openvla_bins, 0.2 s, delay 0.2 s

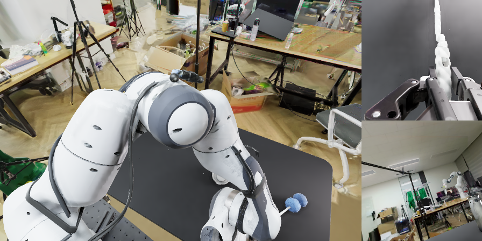R 284 415 789, 60 30 74, 48 61 -63, 22. Camera 901, 0 -71 -70

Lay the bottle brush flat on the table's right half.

128 131 131 128 128 128 0
